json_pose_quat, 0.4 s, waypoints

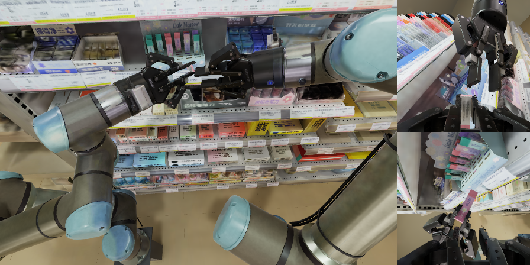R 264 -34 1319, 30 89 -36, -3 -36 -93, 32. L 298 -2 1320, 56 -83 -2, -50 -31 -81, 16. Camera -92 -3 1625, 56 -3 -83, -6 -100 -1
{"right": {"position": [0.264, -0.034, 1.319], "rotation": [0.556, -0.818, 0.095, -0.117], "gripper": 0.032}, "left": {"position": [0.298, -0.002, 1.320], "rotation": [0.013, 0.409, -0.587, 0.698], "gripper": 0.016}}

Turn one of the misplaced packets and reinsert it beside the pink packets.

{"right": {"position": [0.264, -0.030, 1.319], "rotation": [0.556, -0.817, 0.096, -0.117]}, "left": {"position": [0.273, 0.008, 1.310], "rotation": [0.027, 0.178, -0.627, 0.758], "gripper": 0.000}}
